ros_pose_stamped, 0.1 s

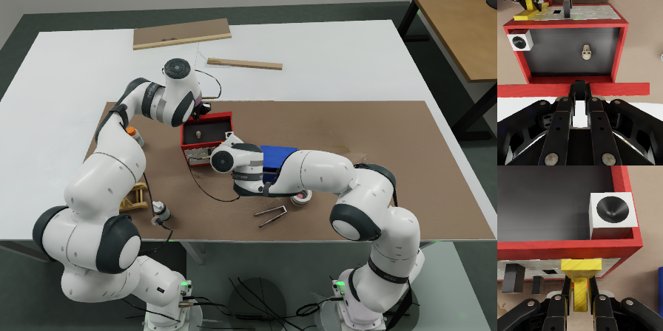R 517 156 129, 61 6 -79, 10 -99 1, 21. L 566 256 319, 33 4 -94, -11 99 1, 13. Camera -143 49 1130, 51 0 -86, 0 -100 -1
right_pose: {position: {x: 0.5174, y: 0.1556, z: 0.1291}, orientation: {x: -0.945, y: -0.048, z: -0.324, w: 0.013}}
right_gripper: {position: 0.0213}
left_pose: {position: {x: 0.5661, y: 0.2558, z: 0.3195}, orientation: {x: -0.054, y: 0.984, z: 0.012, w: 0.171}}
left_gripper: {position: 0.0134}

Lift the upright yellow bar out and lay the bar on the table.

right_pose: {position: {x: 0.4828, y: 0.1383, z: 0.1552}, orientation: {x: -0.949, y: -0.037, z: -0.313, w: 0.016}}
right_gripper: {position: 0.0002}
left_gripper: {position: 0.0004}
